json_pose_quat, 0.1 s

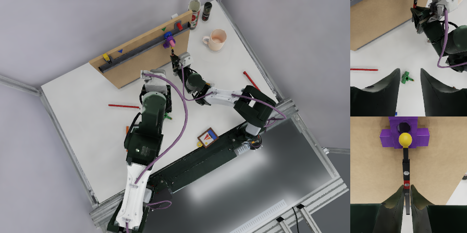R 500 -124 169, 100 -1 6, -1 -100 -1, 8. L 327 17 340, 69 -48 -55, -53 -84 7, 32. Camera 166 55 958, 10 -6 -99, -49 -87 1
{"right": {"position": [0.500, -0.124, 0.169], "rotation": [0.001, 0.685, -0.005, 0.729], "gripper": 0.008}, "left": {"position": [0.327, 0.017, 0.340], "rotation": [0.160, 0.850, -0.228, 0.447], "gripper": 0.032}}

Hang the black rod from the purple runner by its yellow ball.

{"right": {"position": [0.508, -0.125, 0.168], "rotation": [0.007, 0.669, -0.004, 0.743], "gripper": 0.000}}
